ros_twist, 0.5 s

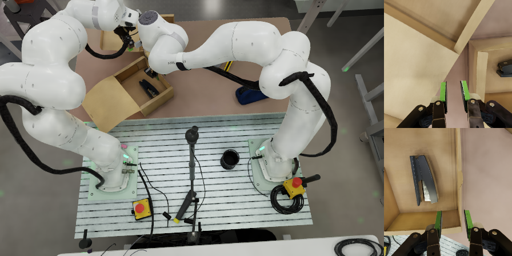R 337 138 125, 0 0 -100, 59 -81 0, 34. L 498 290 138, 0 -1 -100, -82 -57 1, 21. Camera -295 28 1081, 35 -2 -94, -6 -100 0

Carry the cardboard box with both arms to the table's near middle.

right_twist: {linear: {x: -0.001, y: -0.032, z: -0.003}, angular: {x: 0.00, y: 0.00, z: 0.00}}
right_gripper: {position: 0.033}
left_twist: {linear: {x: -0.116, y: 0.052, z: -0.013}, angular: {x: 0.00, y: -0.01, z: 0.03}}
left_gripper: {position: 0.020}
